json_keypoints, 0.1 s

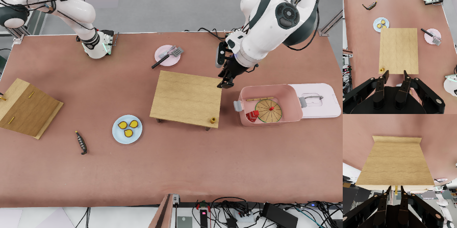R 487 -863 277, 30 72 -63, -93 37 -1, 32. L 475 236 382, -5 -24 -97, -98 18 0, 50. Camera 869 35 1046, -34 -2 -94, 0 100 -2
{"right": {"points": [451.4, -949.8, 352.4, 511.2, -872.9, 277.6, 462.7, -853.5, 277.1]}, "left": {"points": [480.7, 264.6, 498.4, 440.2, 242.4, 382.2, 509.5, 229.5, 381.9]}}

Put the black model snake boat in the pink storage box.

{"right": {"points": [453.5, -947.5, 351.5, 515.0, -870.7, 277.4, 463.6, -849.4, 277.7]}, "left": {"points": [480.7, 264.6, 498.4, 440.5, 242.3, 382.2, 509.1, 229.6, 381.9]}}
